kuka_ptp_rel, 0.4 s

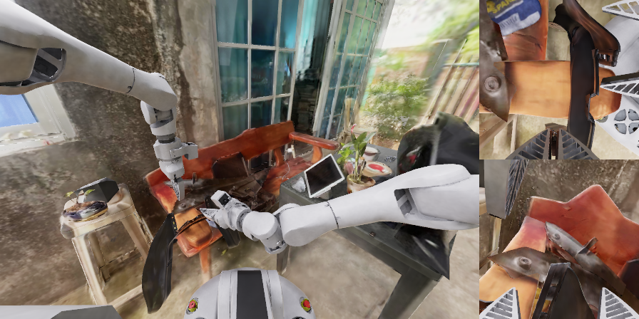R joints -15 -34 -111 -111 58 -8 -44, 320 152 70, 74 58 -34, 68 -64 37, 76. L joints -38 30 141 -80 -86 59 -34, 307 264 115, 4 1 -100, -75 -66 -4, 5. Base. Camera -239 23 548, 89 1 -45, 0 -100 -2

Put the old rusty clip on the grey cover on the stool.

R: PTP_REL {A1 3.06, A2 -8.48, A3 0.28, A4 -11.45, A5 0.14, A6 -6.33, A7 1.88}
R: GRIP(63.8)
L: PTP_REL {A1 -1.74, A2 8.59, A3 -1.66, A4 -4.72, A5 -11.04, A6 2.33, A7 17.94}
L: GRIP(0.0)
